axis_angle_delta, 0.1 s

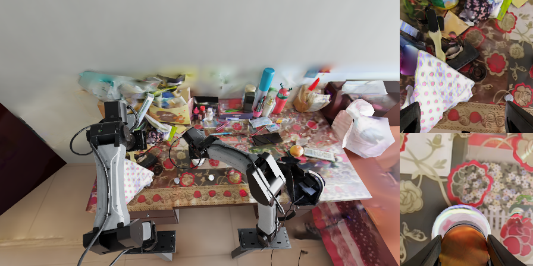R 375 29 102, 51 4 -86, 10 -99 2, 37. L 281 282 312, 48 7 -87, 15 -99 0, 71. Camera -125 56 887, 62 -4 -78, -3 -100 2

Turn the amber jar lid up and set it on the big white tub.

right position: 0.3 0.4 -1.2; rotation: 0.69 -0.27 -0.67 0.5; gripper: 2.7
left position: 0.0 0.0 0.0; rotation: -0.17 -0.88 0.44 0.1; gripper: 7.1
